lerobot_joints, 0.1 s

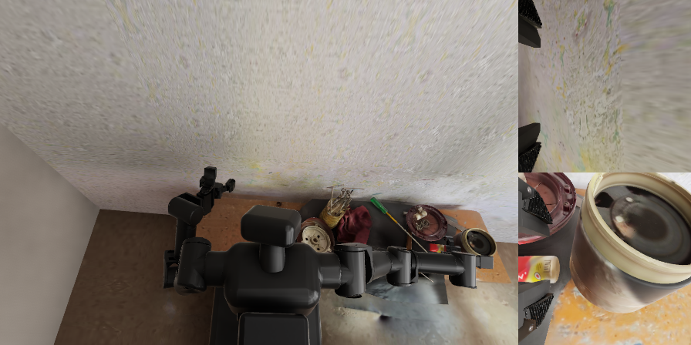R joints -28 -43 -95 -48 1 66 8, 223 -854 63, 47 -42 -77, -86 0 -52, 52. L joints -3 19 10 -141 49 82 22, 484 226 238, 81 -14 -57, -16 -99 2, 82. Camera -175 32 1387, 51 1 -86, 2 -100 0
{"right_j1.pos": -27.7, "right_j2.pos": -42.7, "right_j3.pos": -94.9, "right_j4.pos": -47.8, "right_j5.pos": 1.2, "right_j6.pos": 66.1, "right_j7.pos": 7.6, "right_grip.pos": 64, "left_j1.pos": -3.1, "left_j2.pos": 19.2, "left_j3.pos": 9.9, "left_j4.pos": -140.6, "left_j5.pos": 49.4, "left_j6.pos": 81.6, "left_j7.pos": 22.0, "left_grip.pos": 100}

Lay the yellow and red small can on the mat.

{"right_j1.pos": -25.8, "right_j2.pos": -44.6, "right_j3.pos": -95.9, "right_j4.pos": -39.1, "right_j5.pos": 1.0, "right_j6.pos": 59.8, "right_j7.pos": 8.7, "right_grip.pos": 64, "left_j1.pos": -3.1, "left_j2.pos": 19.2, "left_j3.pos": 9.9, "left_j4.pos": -140.6, "left_j5.pos": 49.4, "left_j6.pos": 81.6, "left_j7.pos": 22.0, "left_grip.pos": 100}
